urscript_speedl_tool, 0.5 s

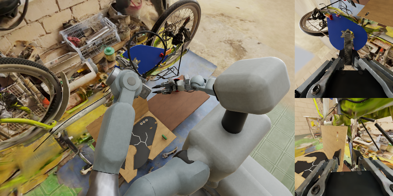R 41 1059 754, -98 16 -8, -9 -2 100, 35. L -85 640 580, -7 59 80, -58 63 -51, 16. Camera 1436, 0 84 55, 100 0 0

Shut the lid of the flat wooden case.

speedl(in_tool([-0.011, -0.007, 0.034, 0.08, 0.03, 0.16]), a=5) # right
rq_move(168) # right
speedl(in_tool([0.000, 0.000, 0.000, 0.00, 0.00, 0.00]), a=5) # left
rq_move(255) # left
